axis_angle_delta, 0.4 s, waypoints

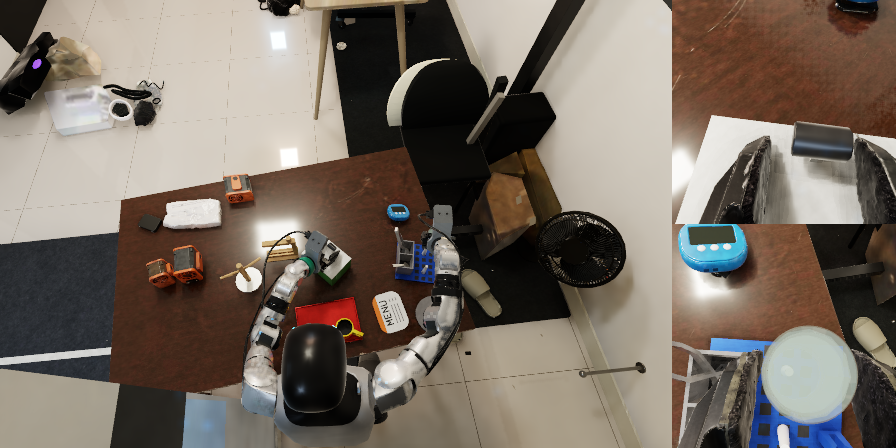R 422 -330 156, 67 -10 -73, -16 -99 -1, 45. L 418 -15 87, 64 -62 -46, -69 -73 2, 47. Camera -32 -31 1135, 46 0 -89, -3 -100 -1

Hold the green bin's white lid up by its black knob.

right position: 0.0 0.0 0.0; rotation: -0.89 0.13 -0.43 0.1; gripper: 3.0
left position: 0.0 -0.8 1.2; rotation: -0.20 -0.86 -0.47 2.7; gripper: 5.0
